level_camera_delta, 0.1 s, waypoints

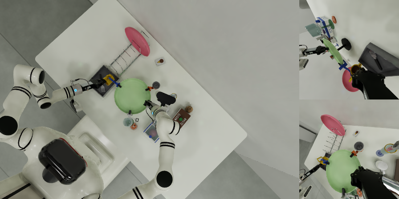R 15 1232 74, -24 90 36, 88 36 -32, 4. L -237 1275 196, 83 43 36, -56 72 41, 5. Camera 1354, 1 100 7, 100 -1 0

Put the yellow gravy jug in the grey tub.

R500500500500500499496 L488492510502501500495
